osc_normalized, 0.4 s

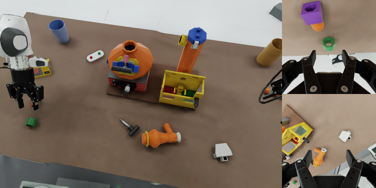R 399 -329 300, 7 24 -97, -74 -64 -22, 75. L 343 508 72, -66 -7 -75, 4 -100 5, 62. Camera 140 4 763, 45 8 -89, 19 -98 1

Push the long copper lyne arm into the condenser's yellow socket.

[0.000, 0.000, 0.000, 0.000, 0.000, 0.000, -0.72, -0.048, -0.003, -0.054, 0.017, 0.032, 0.032, -0.42]
